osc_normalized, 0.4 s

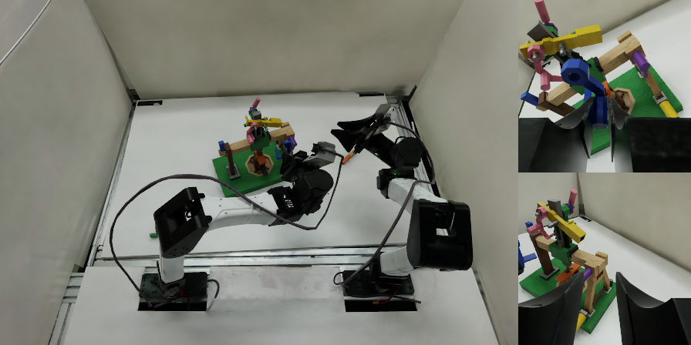R 372 -192 292, 61 77 20, 79 -62 -2, 33. L 309 -47 247, 99 9 -7, 5 -87 -50, 14. Camera -191 23 964, 53 2 -85, -1 -100 -3

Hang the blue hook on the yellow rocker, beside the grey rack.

[0.002, -0.004, 0.003, 0.008, -0.005, -0.009, 0.25, 0.095, 0.026, 0.024, -0.410, -0.124, 0.126, 1.00]
